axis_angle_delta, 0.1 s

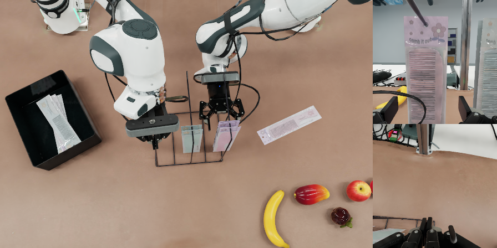R 648 -69 282, 44 0 -90, 17 -98 9, 6. L 570 143 173, 100 7 -1, 7 -100 0, 89. Camera 864 28 1052, -34 -1 -94, 0 100 -1

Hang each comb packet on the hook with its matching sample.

right position: -0.2 0.0 -0.3; rotation: -0.18 0.98 0.11 0.7; gripper: 0.0
left position: -2.6 0.5 0.2; rotation: 0.80 0.60 -0.01 1.6; gripper: 9.0
